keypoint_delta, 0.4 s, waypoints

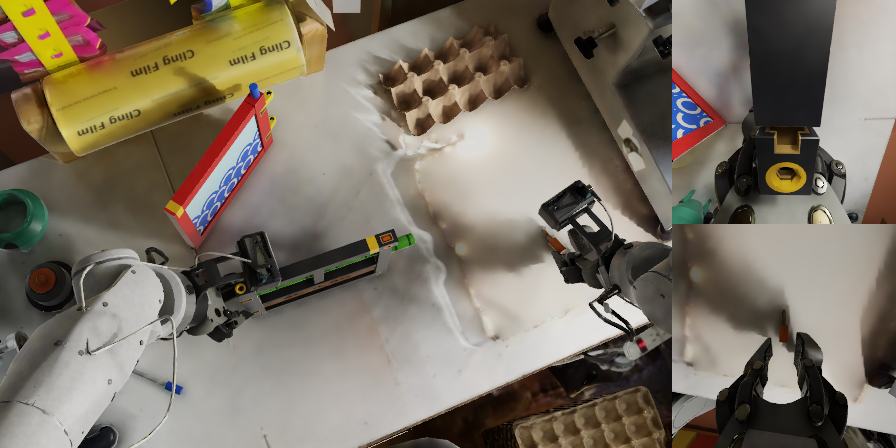R 338 1041 290, -29 86 41, 82 0 57, 30. L -131 993 199, 43 89 17, 36 0 -93, 19. Camera 1063, 0 95 30, 100 0 0

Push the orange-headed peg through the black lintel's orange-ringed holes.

R498506504525500517475500483 L501500500493501513504501486
